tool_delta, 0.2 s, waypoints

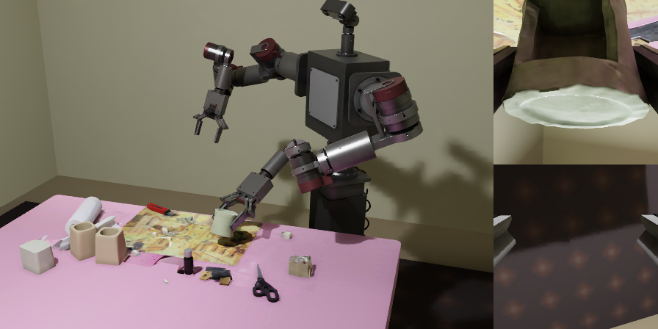R -168 725 2285, -28 95 -11, -86 -20 47, 82. L -73 792 1636, -63 52 -58, 68 1 -73, 70. Camera 869, 0 34 94, 100 0 0

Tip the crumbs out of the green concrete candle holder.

R500500500 L499505512490512491459
